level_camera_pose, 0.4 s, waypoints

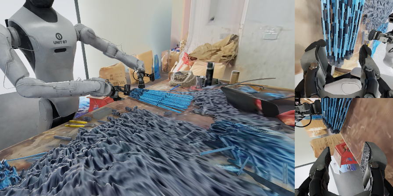R -178 387 1022, 44 48 76, -6 86 -50, 53. L -54 395 1279, 5 48 -87, -10 -87 -48, 53. Camera 473, 0 37 93, 100 0 0
R456597505544548576494586450053 L486599570505548413490413452053

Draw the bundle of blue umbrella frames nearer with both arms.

R459600511545547576492587451052 L486602571504547412494412453052
